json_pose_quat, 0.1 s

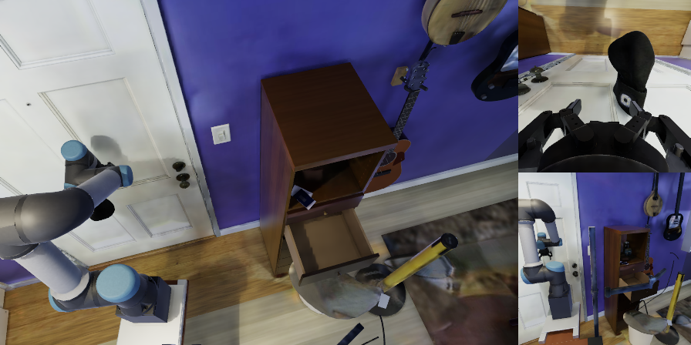R -212 472 93, -11 22 -97, -96 -26 5, 85. Camera 446 -258 1325, 1 51 -86, 100 -1 0
{"arm": {"position": [-0.212, 0.472, 0.093], "rotation": [0.053, -0.786, 0.606, 0.109], "gripper": 0.085}}

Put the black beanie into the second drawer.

{"arm": {"position": [-0.280, 0.453, 0.087], "rotation": [0.072, -0.823, 0.554, 0.107]}}
